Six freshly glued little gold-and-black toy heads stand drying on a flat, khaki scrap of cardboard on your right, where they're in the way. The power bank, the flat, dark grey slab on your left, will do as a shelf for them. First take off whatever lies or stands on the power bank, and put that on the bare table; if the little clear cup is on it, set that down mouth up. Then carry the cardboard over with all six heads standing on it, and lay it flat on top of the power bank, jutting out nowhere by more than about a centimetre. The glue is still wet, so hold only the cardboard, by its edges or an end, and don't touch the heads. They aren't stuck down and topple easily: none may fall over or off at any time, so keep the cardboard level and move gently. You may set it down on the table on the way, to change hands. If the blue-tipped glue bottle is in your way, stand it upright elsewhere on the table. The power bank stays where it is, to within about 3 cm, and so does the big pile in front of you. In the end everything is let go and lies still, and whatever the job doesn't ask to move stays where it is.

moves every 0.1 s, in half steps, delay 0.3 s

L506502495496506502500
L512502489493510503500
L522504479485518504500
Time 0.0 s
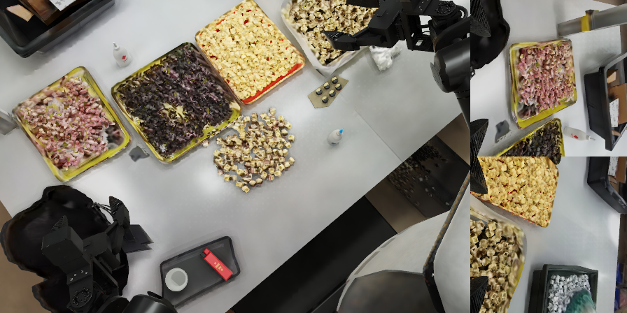C578 R555712376434559547559502581093e625669266 L424710274469558575592500538092e515670181

L529506472481524506500e451476427
L533504467477530509500e443468417
L536510459474532509500
L539508464475532507494
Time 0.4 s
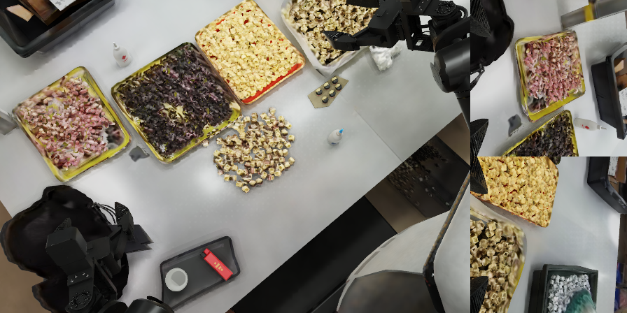C578 R555712376434559547559502581093e625669266 L428711271475563574596504529092e512669176

L539510464475532507494
L537508464477532509493
L538508463477532509500
L538510463475532507500
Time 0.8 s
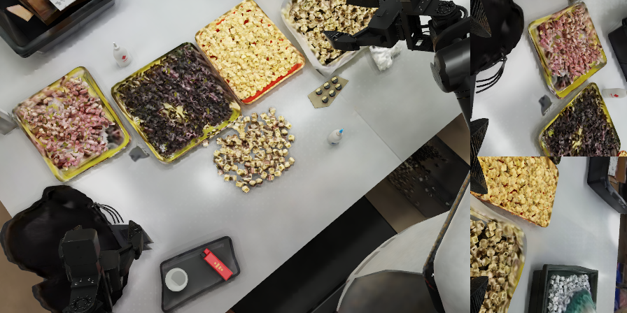C578 R555712376434559547559502581093e625669266 L435712264487574566599512506090e502662162

L539510464475532507500
L538510466477532509500
L539512464477532509500
L539512464475532507495
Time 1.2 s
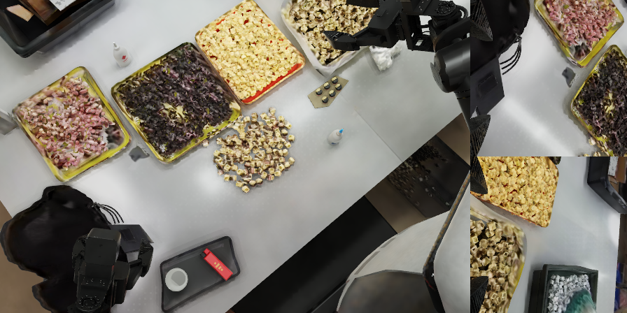C578 R555712376434559547559502581093e625669266 L442714256496583555597517481085e494655154

L539512464475532507495
L538512466475532507494
L539514464475532507500
L538514466477532509500
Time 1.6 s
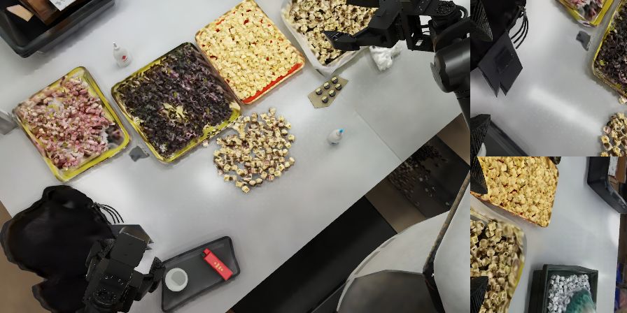C578 R555712376434559547559502581093e625669266 L449716249502591541589517458083e485647150

L538514466477532506500
L538514466477530506500
L530510470481528506500
L526508479486520503500
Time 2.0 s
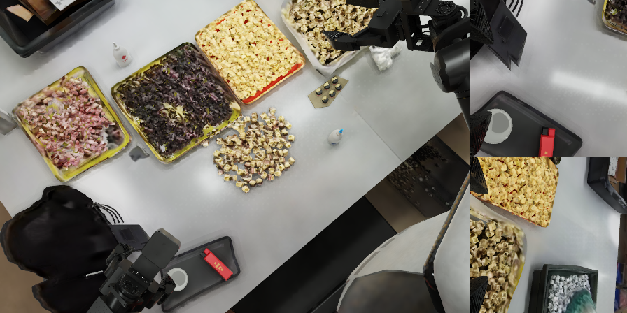C578 R555712376434559547559502581093e625669266 L457719242504597524576512436079e477639149

L519506484488516504494
L516506487491514503494
L516506487492512502495
L512504489493510503500
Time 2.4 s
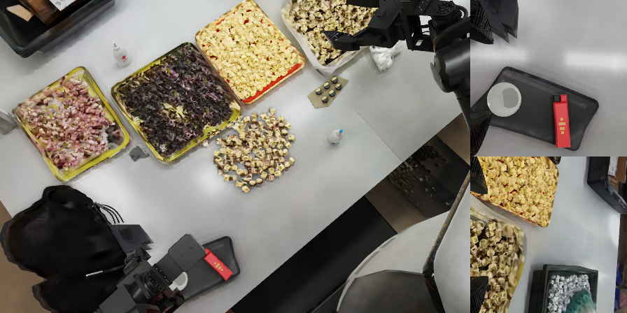C578 R555712376434559547559502581093e625669266 L462721236503599510564506423078e471635151

L511502491493510503500
L511504491493510503500
L511504491493510503500
L511504491494508501500
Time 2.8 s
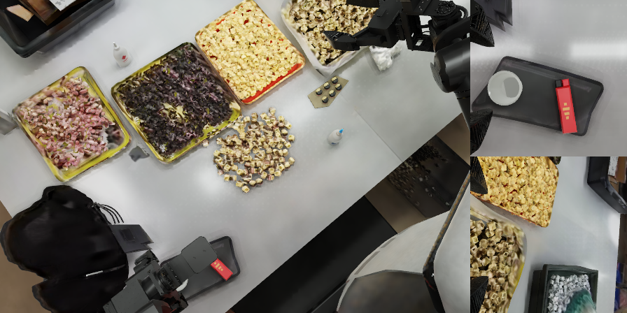C578 R555712376434559547559502581093e625669266 L465722234502600504557503418073e470634152

L507500497
hold
hold
hold
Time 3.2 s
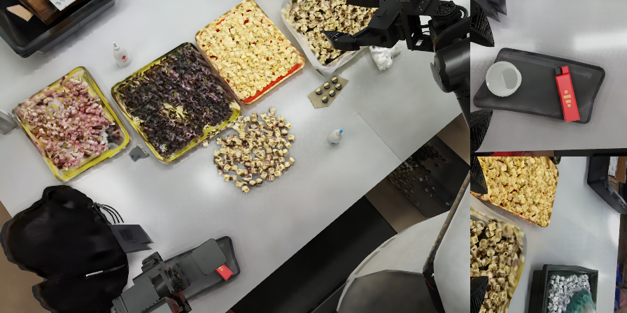C578 R555712376434559547559502581093e625669266 L467723232501600500553500415073e469634153

hold
L503506502500508500500
L508514503500516500500
L504524501500520500500
L501528498500522500500
L499530497499524502500
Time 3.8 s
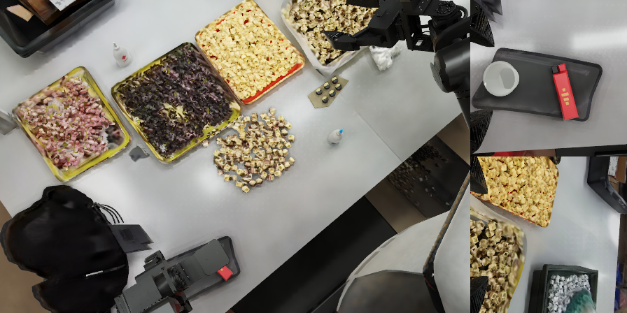C578 R555712376434559547559502581093e625669266 L468723233501600500549500413073e469634153

L498530496497524501500
L497526498498520499500
L494522498500518500500
L497514498500510500495
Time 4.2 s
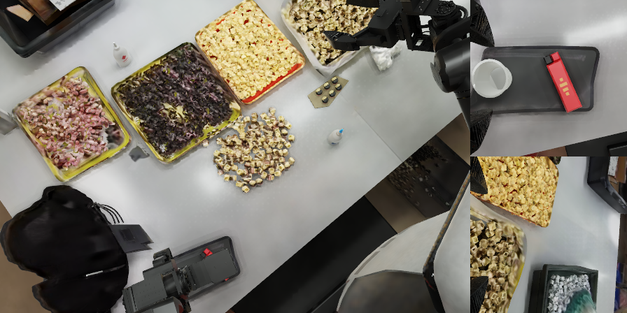C578 R555712376434559547559502581093e625669266 L469729233501600500533500406073e468633153

L498506496499502502495
L497502501499500502492
L502502501500500500492
L502500501501500498492
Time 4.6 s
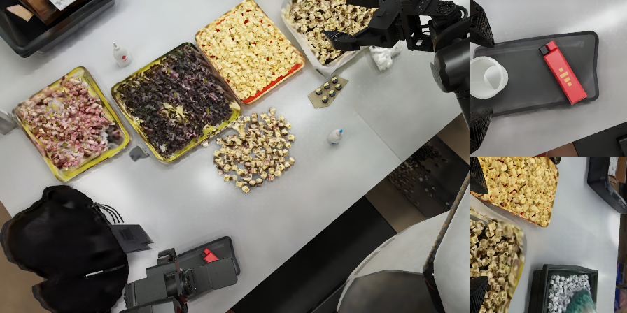C578 R555712376434559547559502581093e625669266 L468732233501600500523500403071e467633154

L500502500500500500492
L497500501500500500492
L500500500500498500492
L498500499500500500492
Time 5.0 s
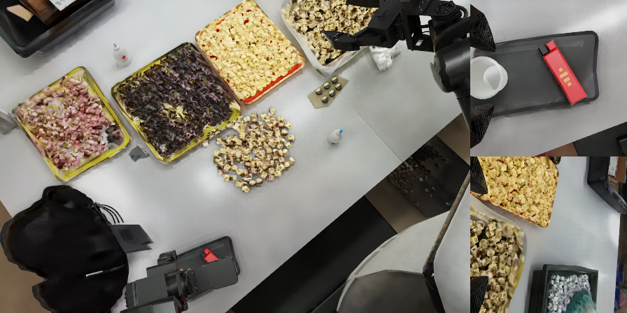C578 R555712376434559547559502581093e625669266 L468732233501600500523500403061e467633154

L500502500500500500492
L500502500500500500492
L500500500500500500492
L498500499500500500492
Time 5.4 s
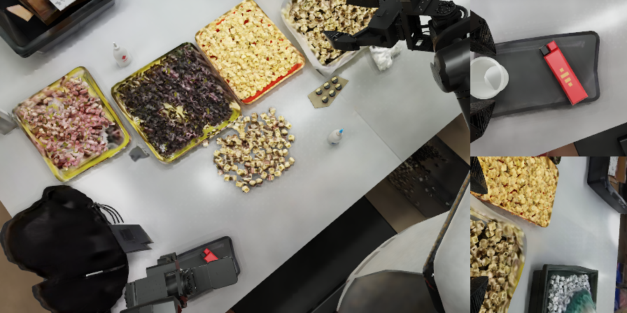C578 R555712376434559547559502581093e625669266 L468732233501600500523499403052e467633154

L498502499500500500492
L500502500500500500492
L500502500500498500492
L500502500500498500495
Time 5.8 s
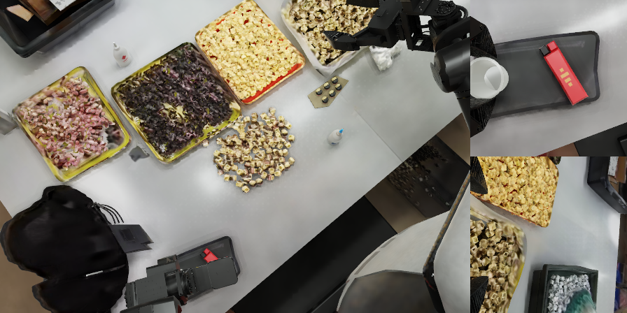C578 R555712376434559547559502581093e625669266 L468732233501600500523500403043e467633154

L500502500500500500495
L501494498500500500506
L501486498
L500480500
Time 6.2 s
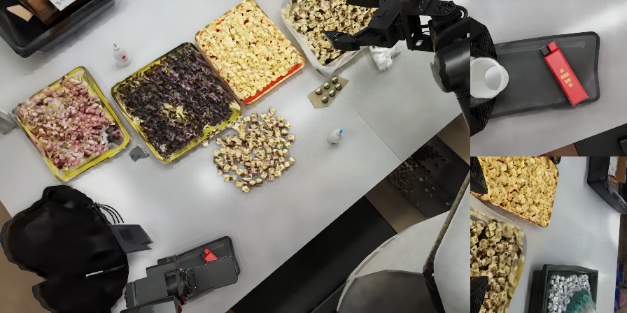C578 R555712376434559547559502581093e625669266 L468732233500600500523500403042e467633154

L497476501
L498478499
L498478499
L500488500
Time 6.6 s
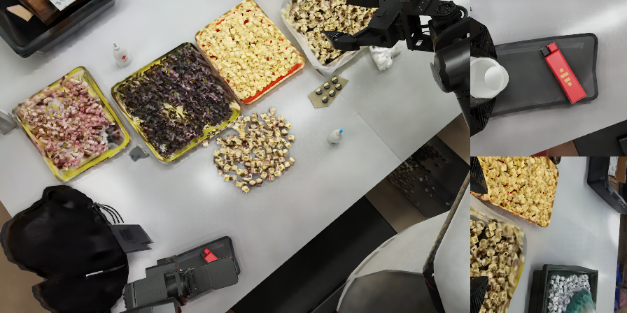C578 R555712376434559547559502581093e625669266 L468729233501600500523499403042e467632154

L499496502
hold
hold
L500500507500506500500
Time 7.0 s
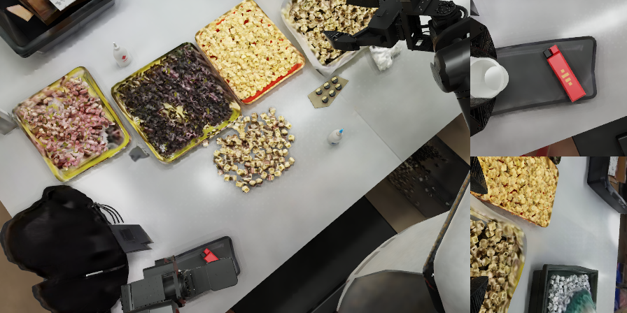C578 R555712376434559547559502581093e625669266 L468726233500600500523500403042e465630153

L500500514500512500500
L500502524500522500500
L499502533500530500500
L497500539500534500500
L498500542500536500500
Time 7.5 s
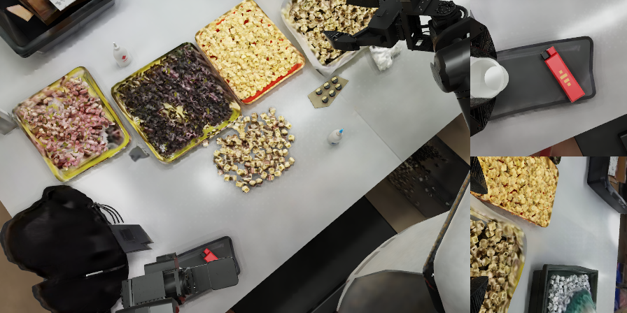C578 R555712376434559547559502581093e625669266 L468726235500600500516499401042e465631155

L498500545502538501500
L497500544502538501500
L497502544500536500500
L497502544500536500500
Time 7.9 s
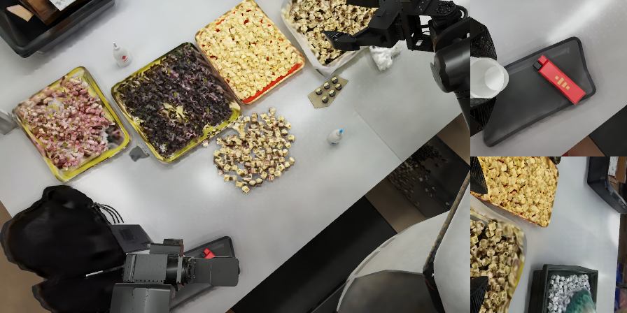C578 R555712376434559547559502581093e625669266 L469726243500600499490499400042e464635160

L498500545500538500500
L497500544500538500500
L497504537500532500500
L498508528500528500500
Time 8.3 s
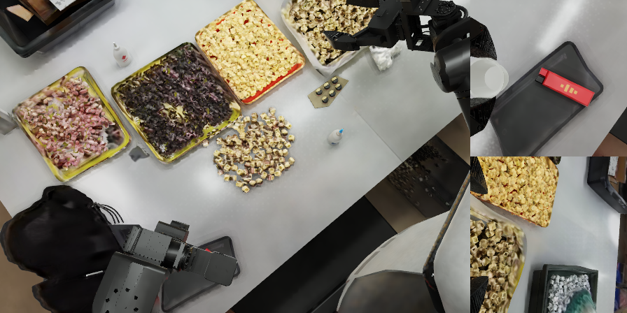C578 R555712376434559547559502581093e625669266 L469726251500600499463500407042e463639169

L500516522500518500500
L499522519500508500500
L502528508
L502528504
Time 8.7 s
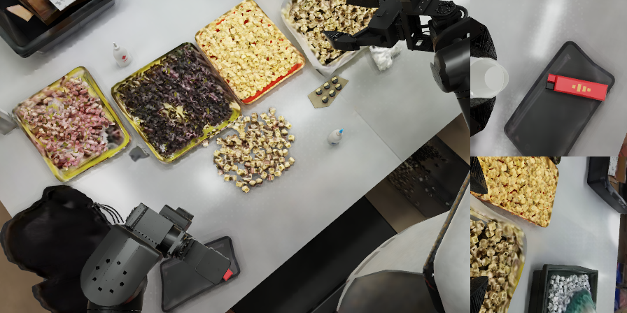C578 R555712376434559547559502581093e625669266 L469727258500600499443499418042e462641177

L503526499
L503522499
L501520498
L502514497
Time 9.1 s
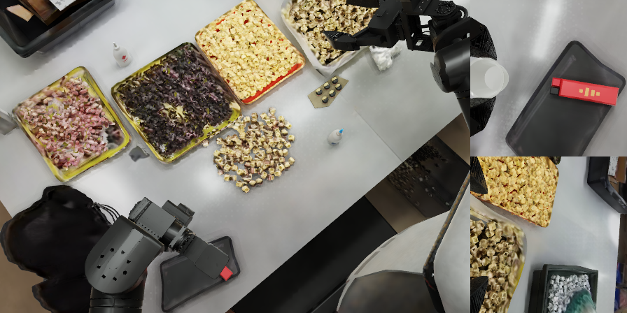C578 R555712376434559547559502581093e625669266 L469732260500600499441499419042e462643180

L504514498
L503516499
L504518498
L502512497
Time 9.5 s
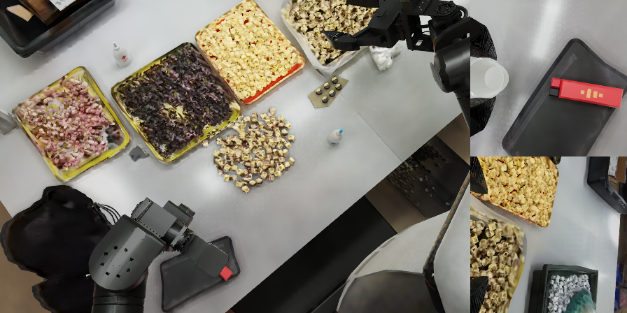C578 R555712376434559547559502581093e625669266 L468735260500600499441499419042e463644181

L502506497501500498524
L501502498501500498524
L499502497500500500519
L500500500500500500508
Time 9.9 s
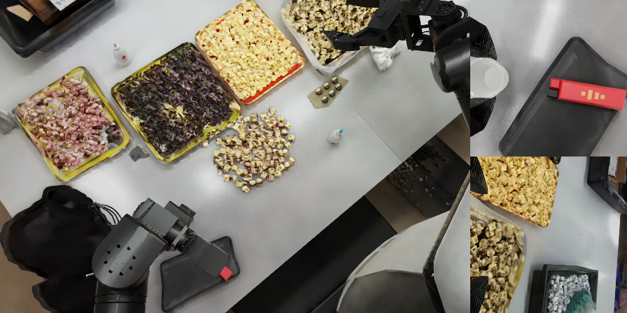C578 R555712376434559547559502581093e625669266 L469737260500600500441500419044e464645182

hold
hold
hold
hold
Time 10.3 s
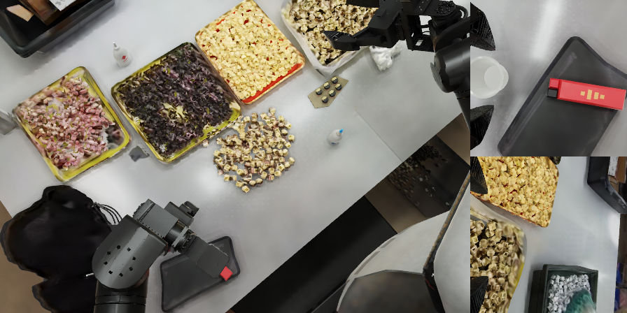C578 R555712376434559547559502581093e625669266 L469737260500600500441500419065e464645181

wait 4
L502484497
L503466495
L511450488500502500500
L522446479
L537466464502508501495
L547486452502512501495
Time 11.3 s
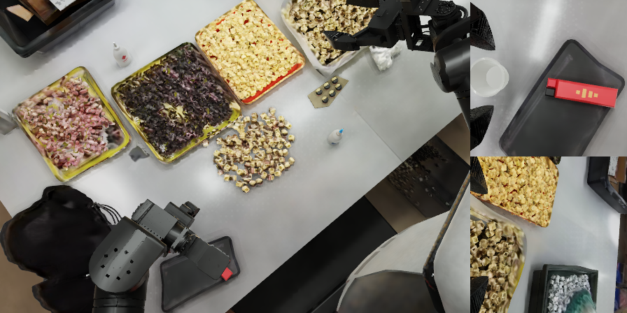C578 R555712376434559547559502581093e625669266 L470733259501600499441500420066e463644179

L547498452500510500492
L540500460498508499492
L537500464500508500492
L532502468500508500492
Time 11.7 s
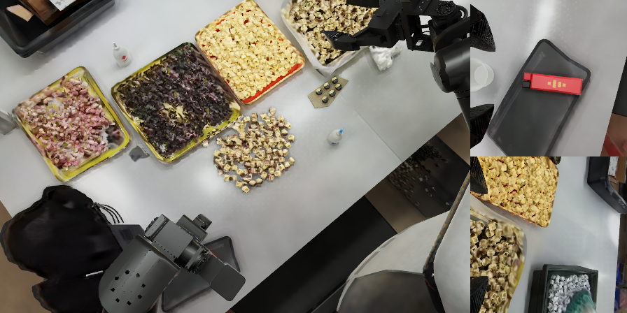C578 R555712376434559547559502581093e625669266 L477727252500600500436500423062e462640172

L528502473498506499494
L519502479
L512500486
L511502488500502500500
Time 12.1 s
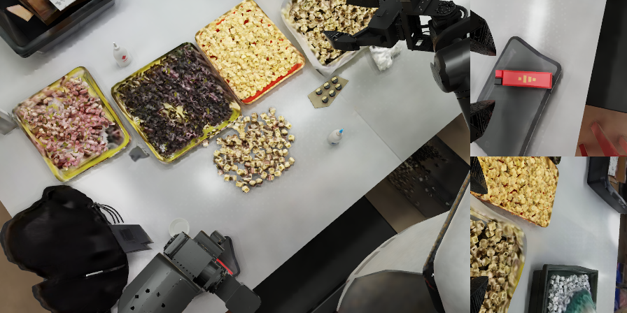C578 R555712376434559547559502581093e625669266 L484727245500600500432500426052e463638167

L511502491
L513502487500504500500
L513500487
L512500486
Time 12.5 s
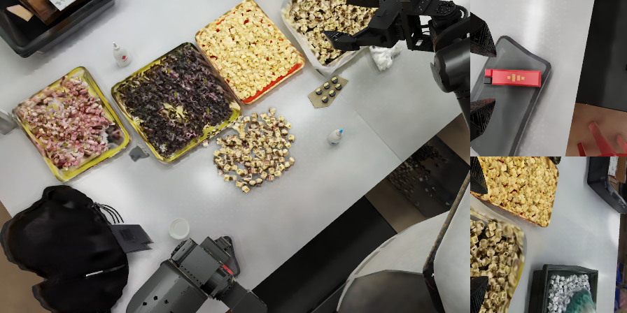C578 R555712376434559547559502581093e625669266 L486727243500600499432500427050e463637166

L510500490500502500500
L506502495
L504502498
hold
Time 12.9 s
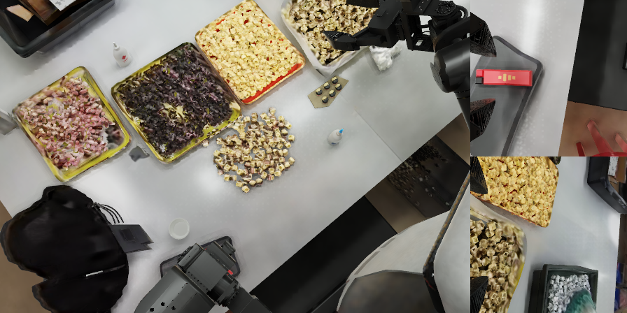C578 R555712376434559547559502581093e625669266 L489727240500600499430500428050e463637164

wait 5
L503512499
L504526498
L505534496
L502536497
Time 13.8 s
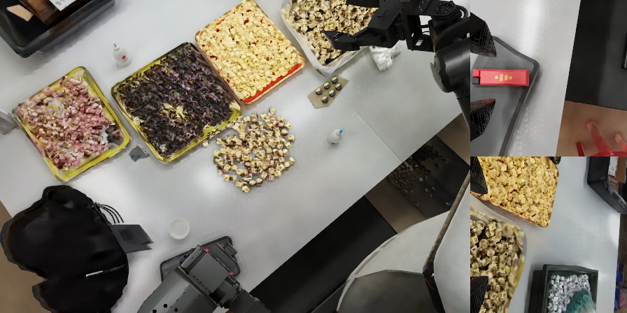C578 R555712376434559547559502581093e625669266 L489728240500600500430500429050e464637164

L501522498498500499493
L499508497498500499493
L497500501500500500486
L497500501500500500486
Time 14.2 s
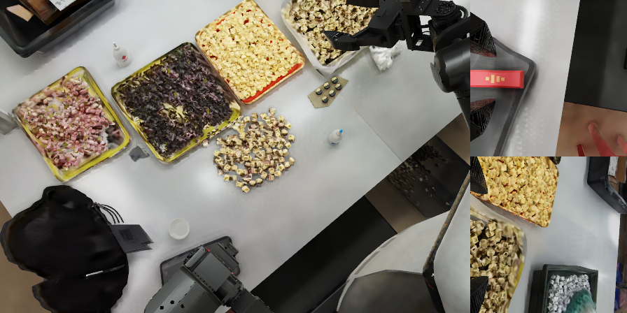C578 R555712376434559547559502581093e625669266 L490733240500600500430500429049e465639165

L497500501500500500486
L497500501500500500486
L497500501500500500486
L497500501500500500486
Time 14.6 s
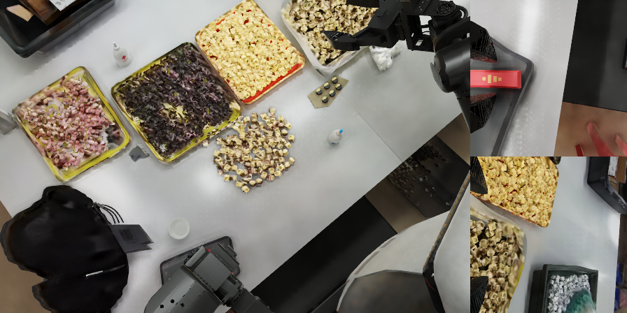C578 R555712376434559547559502581093e625669266 L490734240501600499430500429034e465640165

L497500501499500502486
L497500501499500502488
L499500502500500500493
L500500500500500500493
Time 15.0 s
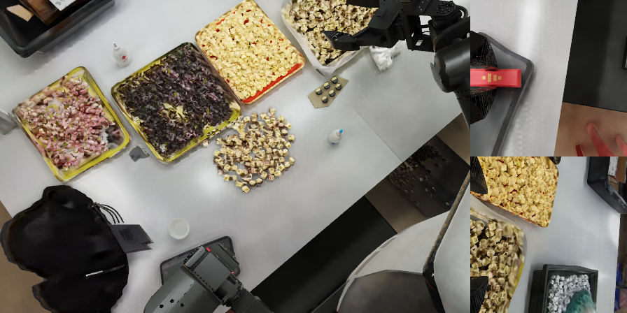C578 R555712376434559547559502581093e625669266 L490734240501600499430500429021e465640165

L498492506500500500493
L495486511
L492478522
L492472529
